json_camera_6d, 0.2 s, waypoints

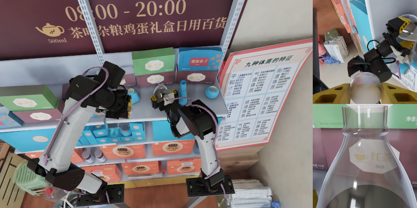R 31 -57 1007, -38 -79 49, 93 -33 19, 94. L -109 20 697, 31 25 92, 12 -97 22, 27. Camera 867, -3 -57 -82
{"right": {"position": [0.031, -0.057, 1.007], "rotation": [-0.014, -0.523, -0.852, 0.927, -0.327, 0.185], "gripper": 0.094}, "left": {"position": [-0.109, 0.020, 0.697], "rotation": [-0.944, -0.044, 0.328, 0.123, -0.967, 0.225], "gripper": 0.027}}

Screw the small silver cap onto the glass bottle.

{"right": {"position": [0.031, -0.057, 1.007], "rotation": [-0.014, -0.523, -0.852, 0.927, -0.327, 0.185], "gripper": 0.054}, "left": {"position": [-0.109, 0.020, 0.697], "rotation": [-0.944, -0.044, 0.328, 0.123, -0.967, 0.225], "gripper": 0.000}}
